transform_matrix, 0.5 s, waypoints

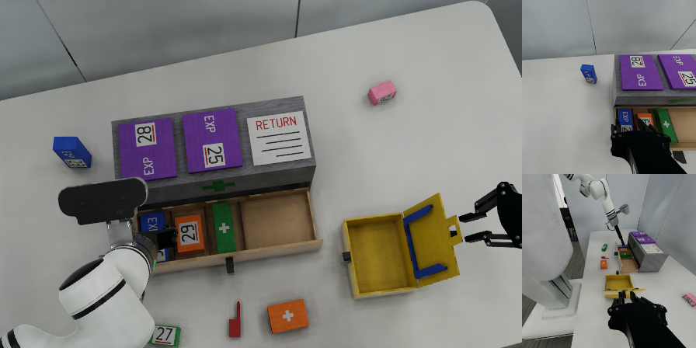R 289 -285 148, 5 75 -65, 100 -6 0, 21. L 397 156 68, 43 -3 -90, -7 -100 0, 46. Camera 164 37 900, 33 -7 -94, -22 -98 0
right matrix: 0.044 0.998 0.046 0.289 0.653 -0.063 0.754 -0.285 0.756 -0.003 -0.655 0.148; gripper: 0.021
left matrix: 0.900 -0.068 0.430 0.397 -0.062 -0.998 -0.029 0.156 0.431 0.000 -0.902 0.068; gripper: 0.046

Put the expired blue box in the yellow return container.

right matrix: 0.046 0.998 0.048 0.288 0.656 -0.067 0.752 -0.291 0.754 -0.003 -0.657 0.158
left matrix: 0.897 -0.060 0.439 0.398 -0.054 -0.998 -0.026 0.156 0.439 -0.001 -0.898 0.063; gripper: 0.047
